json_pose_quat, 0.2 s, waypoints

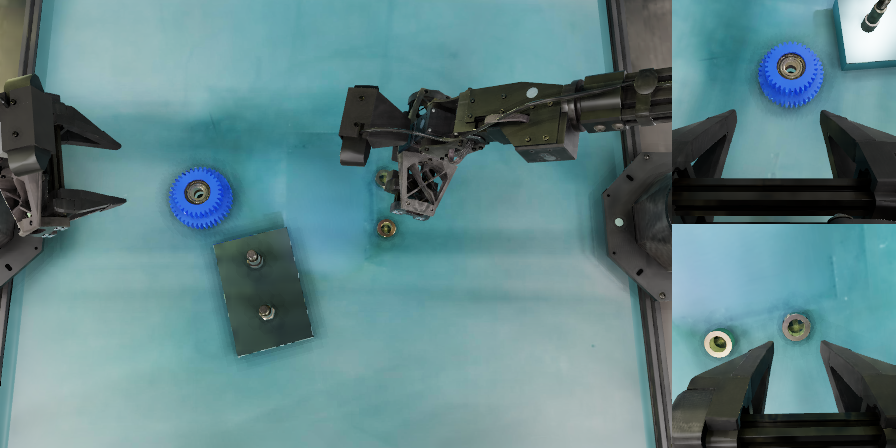R 66 -90 54, 4 26 -97, 98 -18 0, 35. L 36 259 130, 12 -67 -73, -99 -17 -1, 63. Camera -173 11 805, 22 -3 -98, 1 -100 3
{"right": {"position": [0.066, -0.090, 0.054], "rotation": [0.086, -0.760, -0.636, -0.100], "gripper": 0.035}, "left": {"position": [0.036, 0.259, 0.130], "rotation": [0.235, 0.711, -0.599, 0.283], "gripper": 0.063}}

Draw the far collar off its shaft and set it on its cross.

{"right": {"position": [0.050, -0.102, 0.089], "rotation": [0.135, -0.737, -0.644, -0.151], "gripper": 0.063}, "left": {"gripper": 0.064}}
